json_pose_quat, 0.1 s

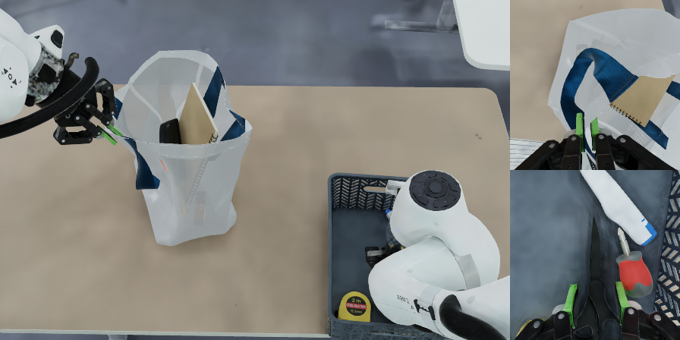R 369 -294 32, 14 -7 -99, -2 -100 7, 40. L 535 230 228, 9 -43 -90, 66 -65 38, 7. Camera -97 -26 1045, 56 0 -83, 0 -100 0
{"right": {"position": [0.369, -0.294, 0.032], "rotation": [0.035, 0.997, -0.009, 0.071], "gripper": 0.040}, "left": {"position": [0.535, 0.230, 0.228], "rotation": [0.223, 0.908, 0.353, -0.035], "gripper": 0.007}}

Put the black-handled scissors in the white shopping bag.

{"right": {"position": [0.369, -0.294, 0.025], "rotation": [0.035, 0.997, -0.009, 0.072]}, "left": {"gripper": 0.000}}
